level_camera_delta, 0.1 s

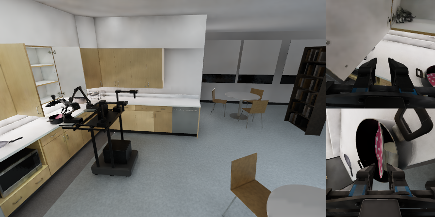R -1776 994 2563, -51 72 -48, 51 70 50, 30. L -1644 705 2084, -93 28 -23, -24 0 97, 29. Camera 1136, 0 33 94, 100 0 0

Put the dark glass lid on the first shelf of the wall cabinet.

R499513492500499498501 L500500500500500500501
